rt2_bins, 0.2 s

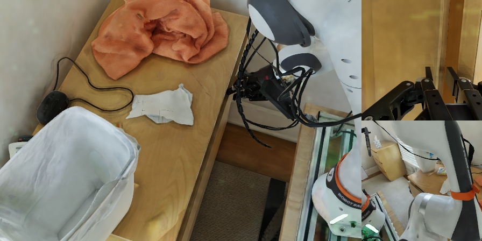R 333 -262 -35, 69 14 -71, 72 2 70, 25. Camera 275 439 991, 15 -47 -87, -95 -31 0

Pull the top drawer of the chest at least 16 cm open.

0 130 128 123 128 128 128 184
